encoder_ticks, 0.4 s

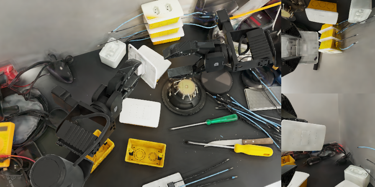R joints -37 -34 24 -57 -108 75 13, 499 -88 195, 22 95 -20, -7 -19 -98, 96. L joints -13 28 -32 -101 126 16 19, 512 -15 202, 63 -74 -24, 24 -11 96, 42. Camera 164 91 865, 38 -13 -92, -33 -94 0
1630,1667,2317,1394,817,2899,2192,96,1896,2371,1681,898,3483,2235,2262,42

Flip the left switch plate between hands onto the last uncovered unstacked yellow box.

1639,1653,2354,1422,691,2875,2158,96,1910,2345,1682,936,3479,2268,2184,24
